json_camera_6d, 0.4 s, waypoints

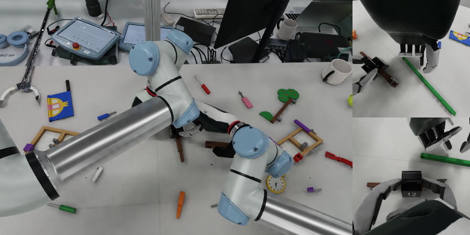R 13 38 845, -72 47 50, -19 -84 51, 35, tips 28 103 206, 30 152 206, 11 102 144, -14 105 142, -31 108 141. L -114 -34 919, 10 -4 99, -49 87 9, 26, tips -29 100 210, -31 140 211, -15 98 148, 10 103 143, 26 109 140. Camera 804, 4 -52 -85
{"right": {"position": [0.013, 0.038, 0.845], "rotation": [-0.664, -0.275, -0.695, -0.190, -0.837, 0.513], "gripper": 0.035, "thumb": [0.028, 0.103, 0.206], "index": [0.030, 0.152, 0.206], "middle": [0.011, 0.102, 0.144], "ring": [-0.014, 0.105, 0.142], "little": [-0.031, 0.108, 0.141]}, "left": {"position": [-0.114, -0.034, 0.919], "rotation": [0.865, 0.498, -0.070, -0.492, 0.866, 0.086], "gripper": 0.026, "thumb": [-0.029, 0.100, 0.210], "index": [-0.031, 0.140, 0.211], "middle": [-0.015, 0.098, 0.148], "ring": [0.010, 0.103, 0.143], "little": [0.026, 0.109, 0.140]}}

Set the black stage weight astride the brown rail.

{"right": {"position": [0.014, 0.042, 0.850], "rotation": [-0.667, -0.274, -0.693, -0.190, -0.837, 0.514], "gripper": 0.000, "thumb": [0.028, 0.103, 0.206], "index": [0.030, 0.152, 0.206], "middle": [0.011, 0.102, 0.144], "ring": [-0.014, 0.105, 0.142], "little": [-0.031, 0.108, 0.141]}, "left": {"position": [-0.114, -0.034, 0.919], "rotation": [0.865, 0.498, -0.070, -0.492, 0.866, 0.086], "gripper": 0.032, "thumb": [-0.029, 0.100, 0.210], "index": [-0.031, 0.140, 0.211], "middle": [-0.015, 0.098, 0.148], "ring": [0.010, 0.103, 0.143], "little": [0.026, 0.109, 0.140]}}
